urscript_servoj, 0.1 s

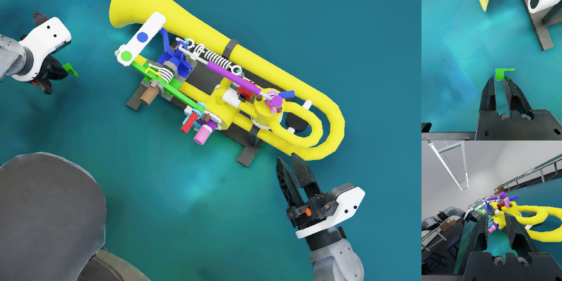R joints 0 -62 10 -2 90 -3 48, 289 -177 185, 68 71 15, 68 -55 -50, 26. L joints -46 64 -28 18 -32 57 -40, 342 269 53, 42 -19 -89, -46 -89 -3, 13. Camera 6 -175 949, 33 14 -93, 40 -92 0
servoj([0.0018, -1.0881, 0.1738, -0.0317, 1.5653, -0.0519, 0.8331]) # right
rq_move(175) # right
servoj([-0.8031, 1.1178, -0.4830, 0.3209, -0.5506, 0.9950, -0.6978]) # left
rq_move(214) # left

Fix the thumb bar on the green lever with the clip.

servoj([-0.8068, 1.1247, -0.4760, 0.3298, -0.5540, 0.9844, -0.7091]) # left
rq_move(255) # left
